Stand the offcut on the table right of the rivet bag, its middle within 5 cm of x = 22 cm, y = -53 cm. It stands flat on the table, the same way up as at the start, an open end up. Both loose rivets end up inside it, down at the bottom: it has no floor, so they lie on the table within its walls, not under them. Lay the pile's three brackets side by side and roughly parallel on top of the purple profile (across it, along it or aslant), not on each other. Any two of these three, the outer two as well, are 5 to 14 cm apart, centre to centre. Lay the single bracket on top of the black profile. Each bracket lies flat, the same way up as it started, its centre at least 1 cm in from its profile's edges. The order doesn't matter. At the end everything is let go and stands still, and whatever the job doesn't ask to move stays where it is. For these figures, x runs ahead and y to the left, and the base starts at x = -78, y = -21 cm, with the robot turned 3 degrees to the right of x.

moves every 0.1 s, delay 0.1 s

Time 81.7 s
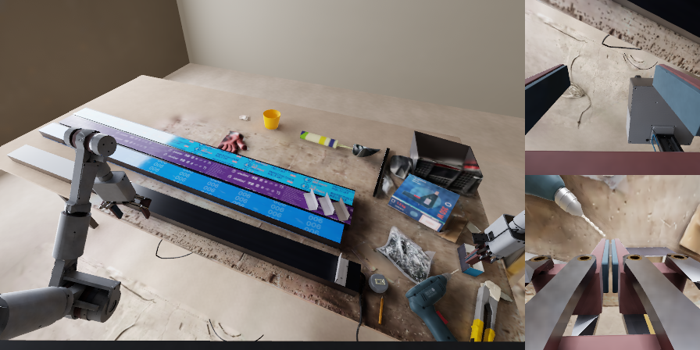C545 R672681332501600499538500592002e669620248 L399655355499600504600501501079e392637292 E500545

R529499510501500502498e502495510
R517499505e501497505
R506500501e501499502
hold
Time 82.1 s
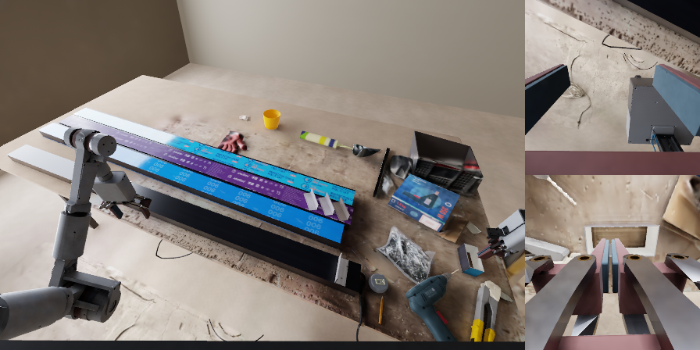C545 R683681336500600500538500592002e670618252 L399655355499600504600501501079e392637292 E500545

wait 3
R501506500
R501512501499499500498
R500514500
R499514500
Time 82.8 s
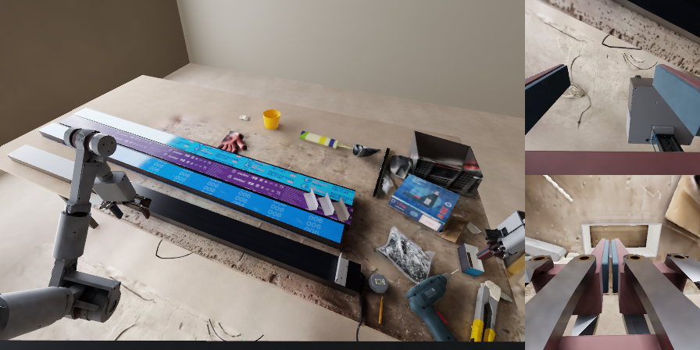C545 R684683336500600499538501593002e669619252 L399655355499600504600501501079e392637292 E500545

R500510500
R500511500
R500513500
R499515499
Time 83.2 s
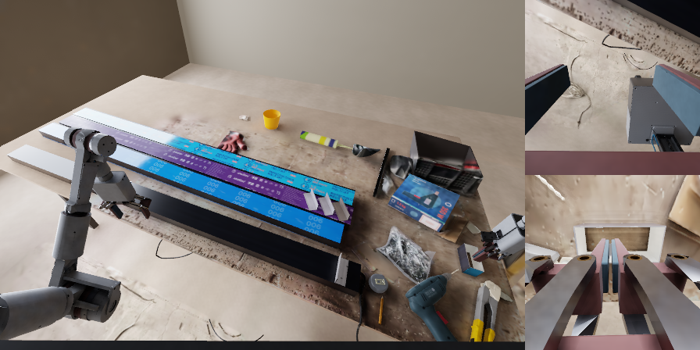C545 R684688336500600500538500593002e668620252 L399655355499600504600501501079e392637292 E500545

R499514499
R499510499
R500505500500500499514
R500501500500500499507
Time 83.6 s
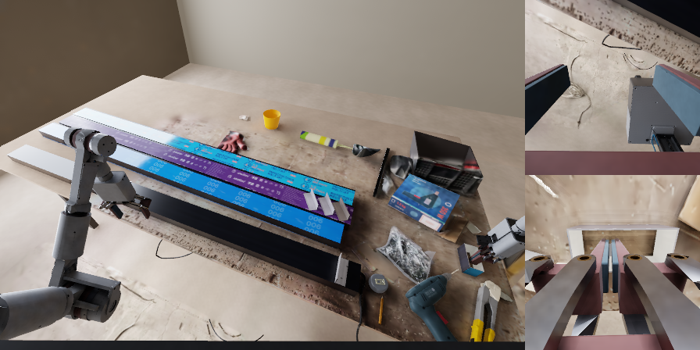C545 R684693336500600499538501593003e667621252 L399655355499600504600501501079e392637292 E500545

R499500499500500500505
R500500500
hold
hold
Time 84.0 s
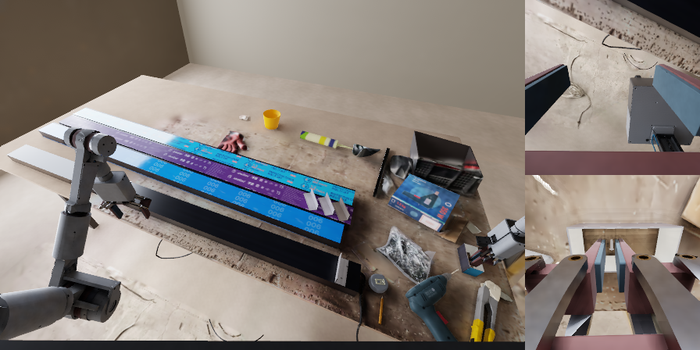C545 R684693336500600499538501593010e667621251 L399655355499600504600501501079e392637292 E500545

R500494500
R500488500
R500486501
R500486501
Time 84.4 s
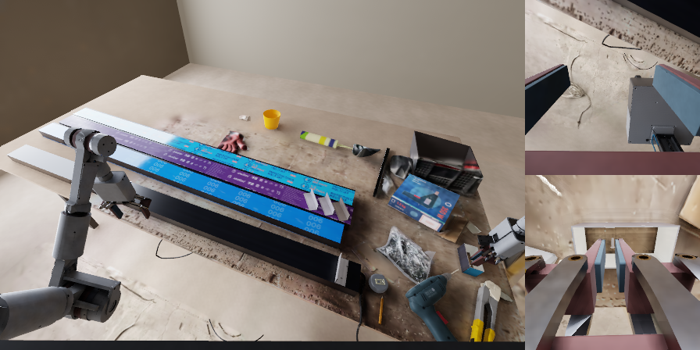C545 R684691335500600499538501593010e668621252 L399655355499600504600501501079e392637292 E500545

R500490501
R501491500500500500505
R501490500500500500505
R500487501500500500509
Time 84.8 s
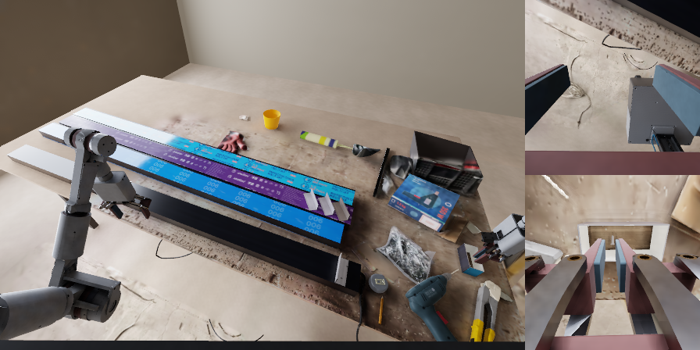C545 R684687335500600499538501593010e668620252 L399655355499600504600501501079e392637292 E500545

R500486500500500500506
R500488501
R501495501
hold
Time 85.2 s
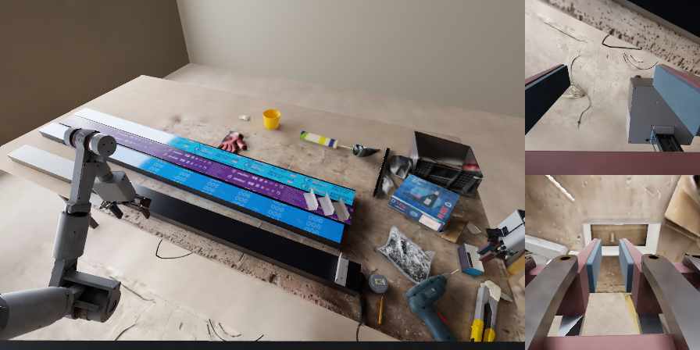C545 R684682336500600499538501593018e669618253 L399655355499600504600501501079e392637292 E500545

hold
hold
R501498501501500499500e502498498
R505493503503501497500e507493494
R510488505504503494500e514485489
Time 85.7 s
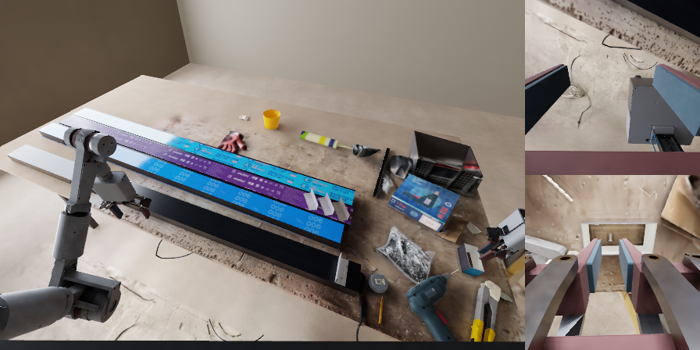C545 R684681336501600499538500593018e670618252 L399655355499600504600501501079e392637292 E500545

R513484505506504492500e520478485
R513481503507504491500e524471479
R509483496507504492500e526465475
R504487488506505493500e526459470
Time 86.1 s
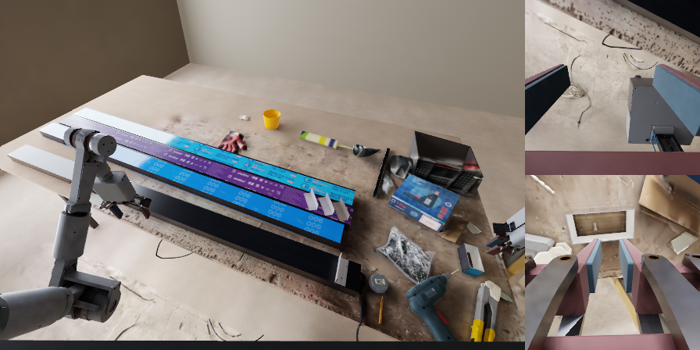C545 R688674338512599510543486589018e678607244 L399655355499600504600501501079e392637292 E500545

R498494476505507496500e525454467
R493501464503509499500e522451463
R489508450500511502500e518449462
R485513438498512504500e513448460
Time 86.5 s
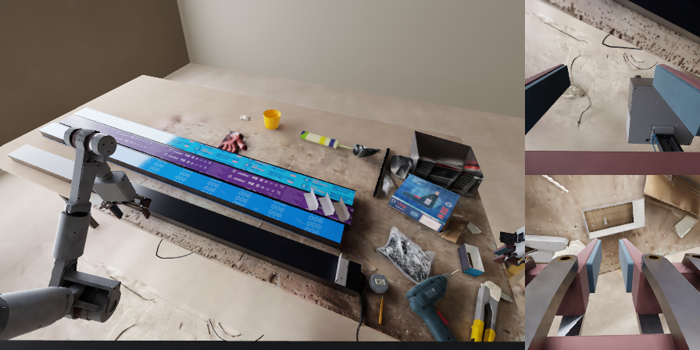C545 R685673328517597515554478581018e688588230 L399655355499600504600501501079e392637292 E500545

R482515429497515506500e508449460
R480514425496517508500e503452461
R479512425495518508500e499456465
R479509429494518507500e497462470
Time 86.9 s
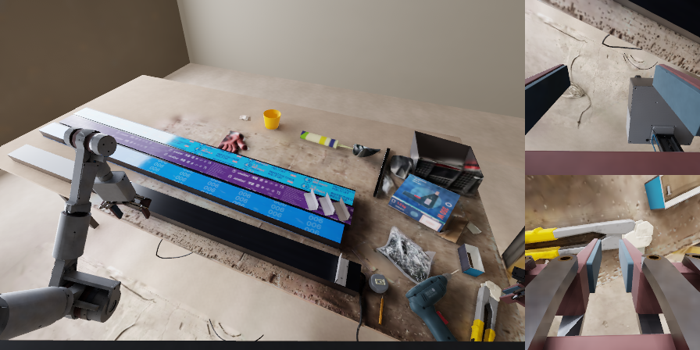C545 R675678300509599508573488567018e691568215 L399655355499600504600501501079e392637292 E500545

R481506441494516507500e496470476
R485503457496513505500e496478482
R491501475498508503500e497487489
R497500490e499495496
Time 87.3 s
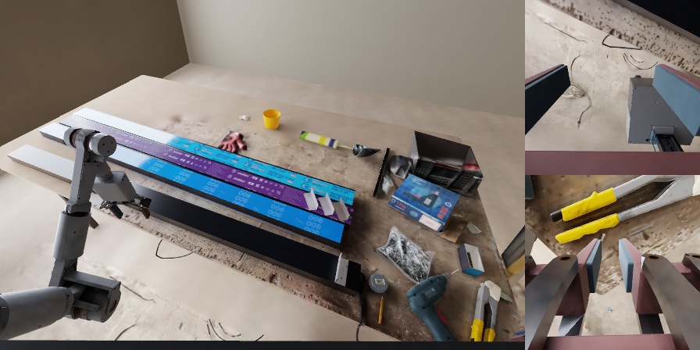C545 R668681278501600500587499550018e689557205 L399655355499600504600501501079e392637292 E500545

R500500498
hold
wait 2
R500506500
R500512499500499500500
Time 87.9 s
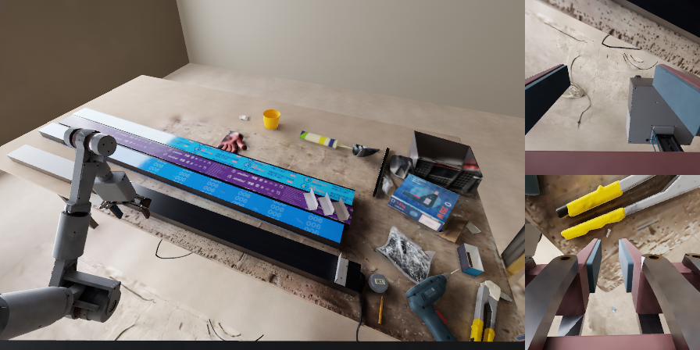C545 R667681277500600500587500549018e689556204 L399655355499600504600501501079e392637292 E500545

R499515498
R499515498499499500500
R499514498e503500512
R499514499500499500500e503499512
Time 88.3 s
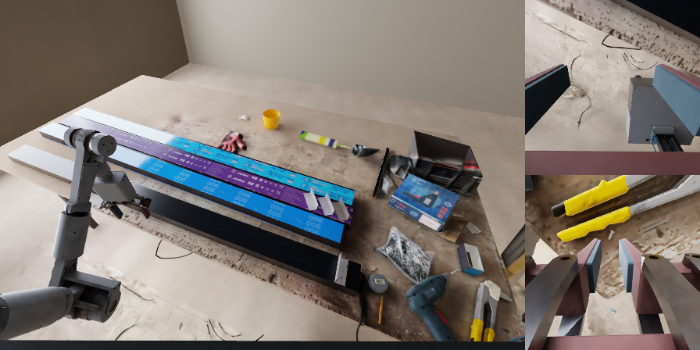C545 R666687277500600500587500550018e690558207 L399655355499600504600501501079e392637292 E500545

R499516495
R499514498
R499513499
R498514500
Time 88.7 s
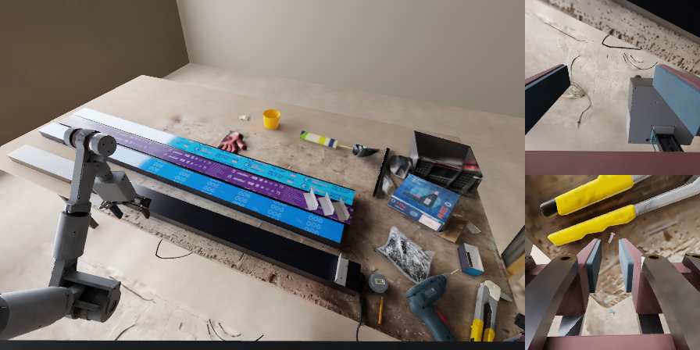C545 R666692276500600500586500551018e691559210 L399655355499600504600501501079e392637292 E500545

R498515501
R498514502
R499511501
R499507500
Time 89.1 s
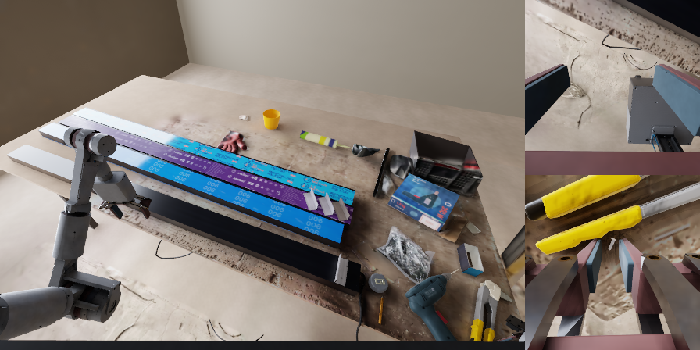C545 R666698277500600500586500551018e691563212 L399655355499600504600501501079e392637292 E500545

R500505500
R500503500500499500481
R500501500500499499481
R501500499500499499489
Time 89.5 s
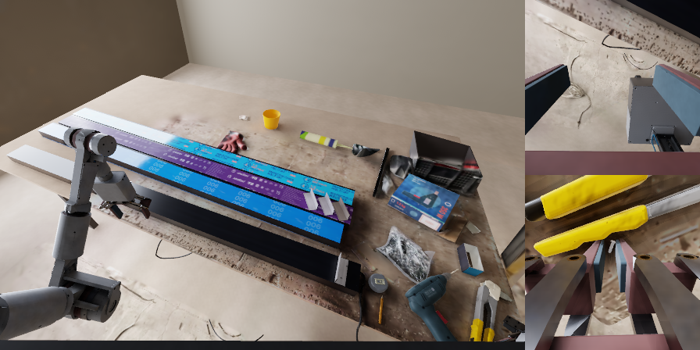C545 R665699276499600500586501551011e691564212 L399655355499600504600501501079e392637292 E500545

hold
R502499499
hold
R500493500
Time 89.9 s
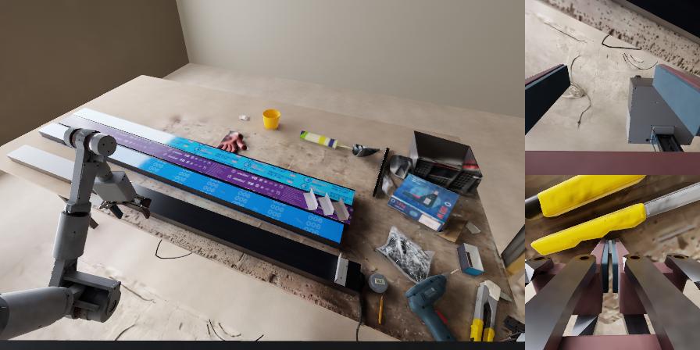C545 R666699276500600500586500551002e691564212 L399655355499600504600501501079e392637292 E500545

R500488500
R501486500
R501486500
R500486501
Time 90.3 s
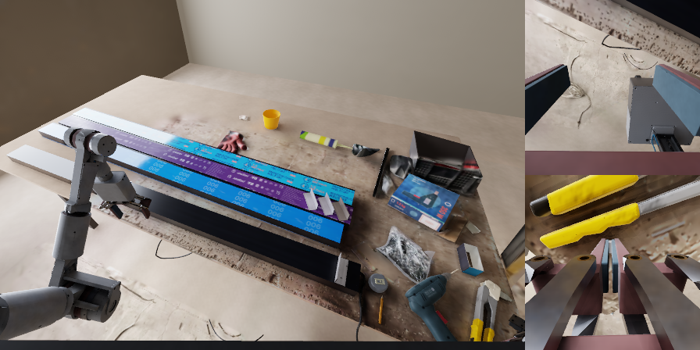C545 R666695276501600500586500551002e691561211 L399655355499600504600501501079e392637292 E500545

R500485501e500486501
R501489501e500487502
R501491497
R500488499
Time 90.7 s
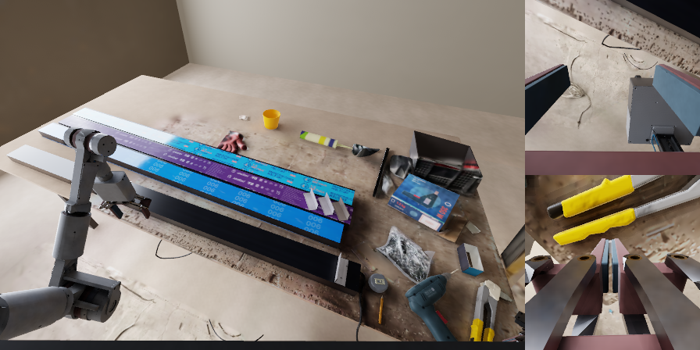C545 R666689277501600500586499552002e691556210 L399655355499600504600501501079e392637292 E500545

R501486500
R501486500
R500486500
R500485500
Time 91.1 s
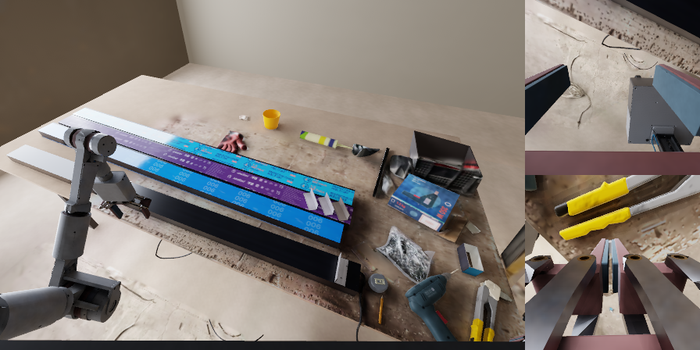C545 R666684276501600500586500551002e690553209 L399655355499600504600501501079e392637292 E500545

R501489500
R501496500
R501499500
hold
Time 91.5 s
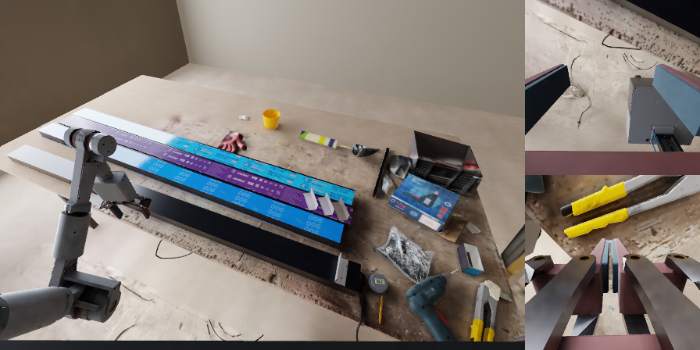C545 R666680276501600500586499551002e690550208 L399655355499600504600501501079e392637292 E500545

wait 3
R502501504e501504501
R508502515501496498498e502512504
R515502531503492497498e503522507
R521502544505490496498e503531511
R526501555505488495498e502539515
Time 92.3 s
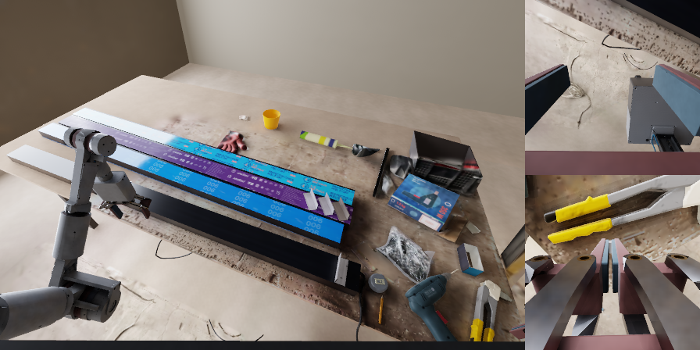C545 R671680285504600502581496559002e690557211 L399655355499600504600501501079e392637292 E500545

R528498562504487494498e501547521
R528497565504487495498e498551526
R527495566504487495498e495551531
R525494562502488496498e491553535
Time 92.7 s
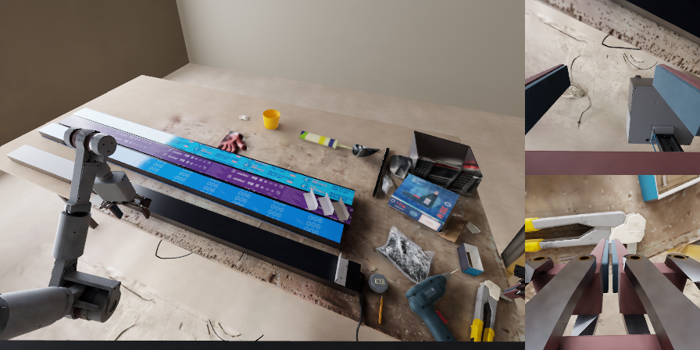C545 R684679310512599509566485573002e690575220 L399655355499600504600501501079e392637292 E500545

R517499552499489499498e487552538
R511499548498490501498e485548542
R503500540497491503498e482543543
R496502533496491504498e480537542
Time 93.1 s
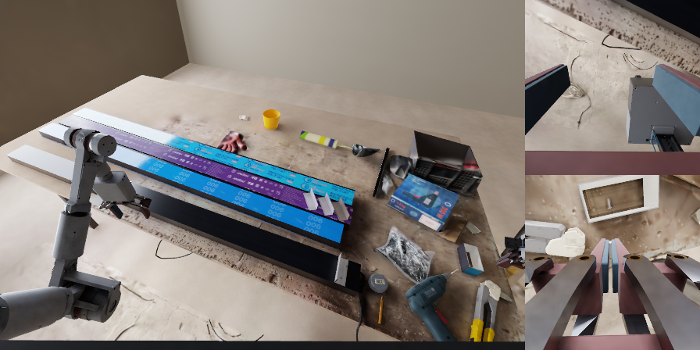C545 R692678330512599508552486584002e685595236 L399655355499600504600501501079e392637292 E500545

R490505527495491506498e480531540
R486506521495492507498e480525536
R485505516496494506498e483519529
R487504511497495505498e487513521
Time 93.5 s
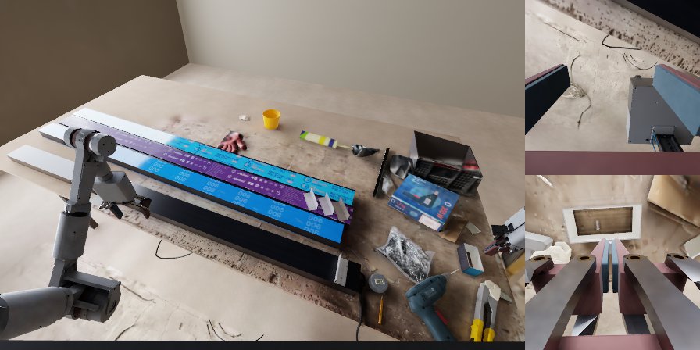C545 R689680339504600502541497591002e678607251 L399655355499600504600501501079e392637292 E500545

R491502507499497504498e492508513
R496501503e497503505
hold
hold
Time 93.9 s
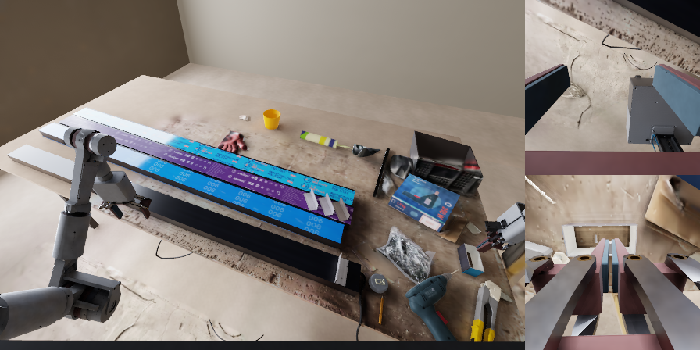C545 R686681342500600501538500592002e675611256 L399655355499600504600501501079e392637292 E500545

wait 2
R500506500
R500512500
R499514499499500499498
R499514499
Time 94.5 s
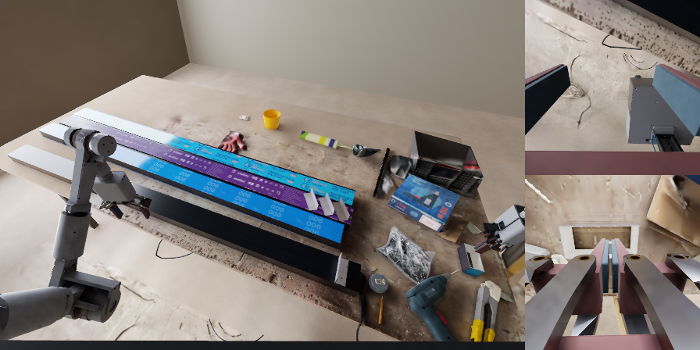C545 R686683342499600501538500592002e674611255 L399655355499600504600501501079e392637292 E500545

R499514499
R500515499
R500514500
R499513500
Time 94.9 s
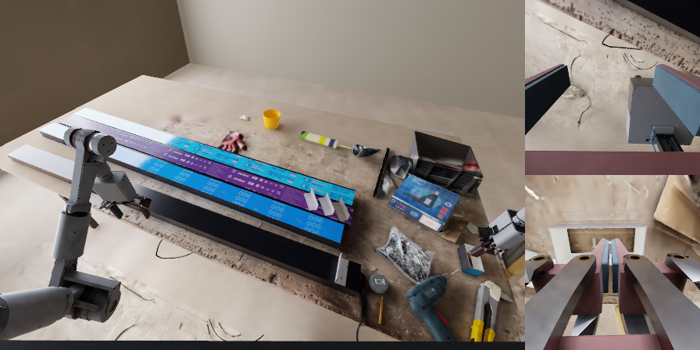C545 R686690341500600500538500592002e673613255 L399655355499600504600501501079e392637292 E500545

R499511499
R500506499500500500514
R500501500500500500507
R500500500500500500505
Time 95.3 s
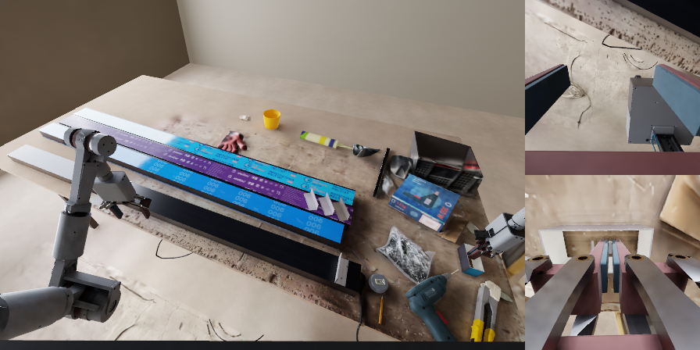C545 R686693341500600500538500592007e672614255 L399655355499600504600501501079e392637292 E500545

hold
hold
hold
R500494500
R500488500
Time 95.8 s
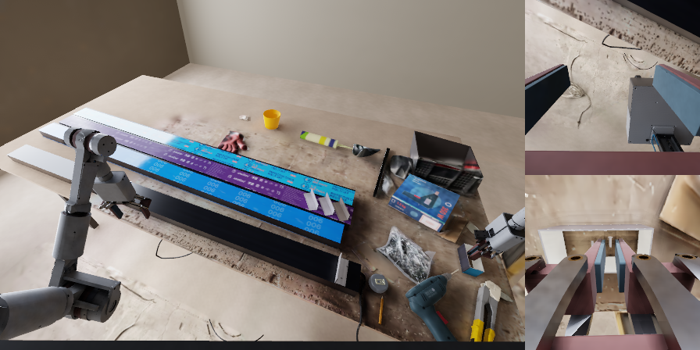C545 R686693341500600499538500592010e672614255 L399655355499600504600501501079e392637292 E500545

R500486500
R500485501
R500489501
R501491501500500500505
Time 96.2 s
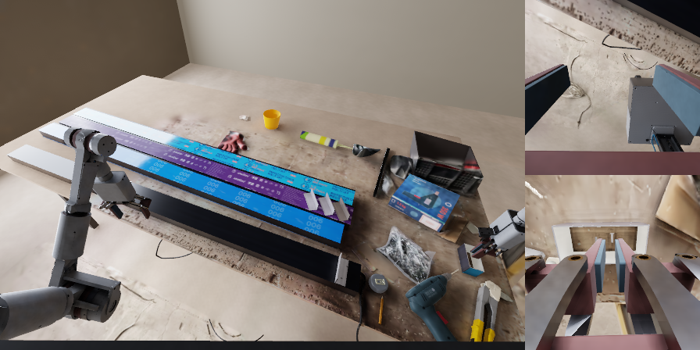C545 R686688341501600499538501592010e673613255 L399655355499600504600501501079e392637292 E500545

R500490500500500500505
R500491500500500500519
R501493500500500500516
R500496501500500500511
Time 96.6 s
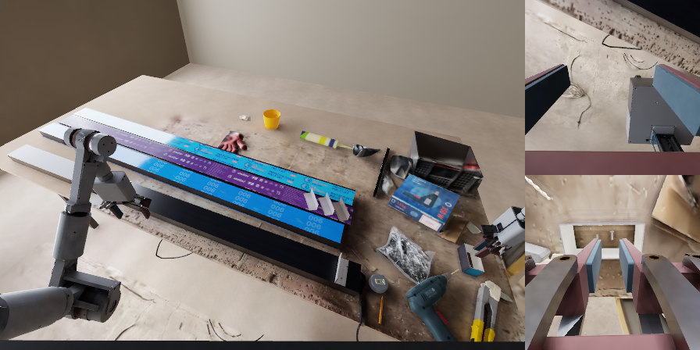C545 R686685341501600499538501592022e674612256 L399655355499600504600501501079e392637292 E500545

hold
hold
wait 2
R494486497e503496496
R481456487501500501500e510489489
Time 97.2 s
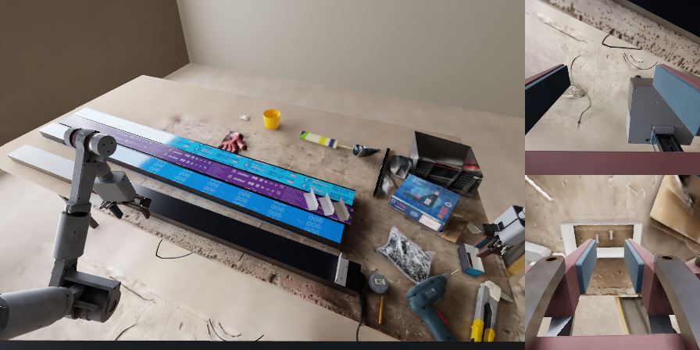C545 R685683341501600499538501592028e675611255 L399655355499600504600501501079e392637292 E500545

R474436477501500500500e514483483
R481448478e511485487
R493477490e505493495
R500495498
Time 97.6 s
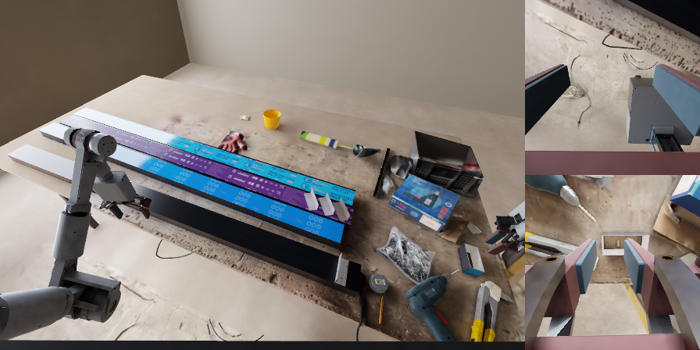C545 R676662334500600500538500593028e678606251 L399655355499600504600501501079e392637292 E500545

hold
hold
hold
hold
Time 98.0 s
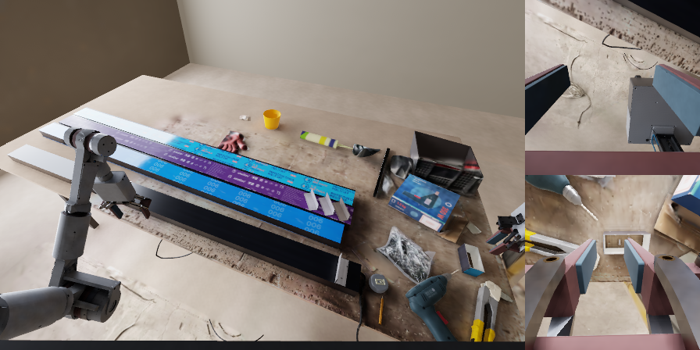C545 R676662333500600500538500593028e679606250 L399655355499600504600501501079e392637292 E500545

hold
hold
hold
hold
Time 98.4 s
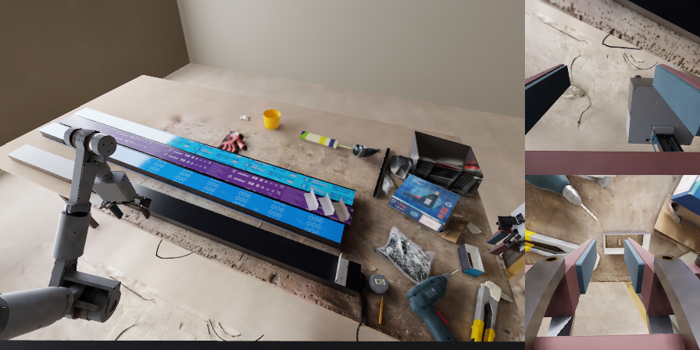C545 R676662333500600500538500593028e679606250 L399655355499600504600501501079e392637292 E500545

hold
hold
hold
hold
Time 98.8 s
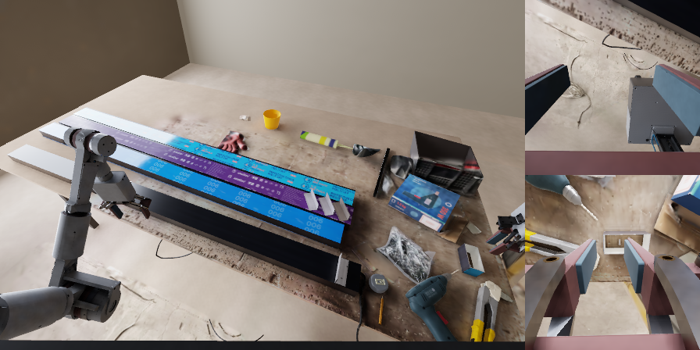C545 R676662333500600500538500593028e679606250 L399655355499600504600501501079e392637292 E500545

done
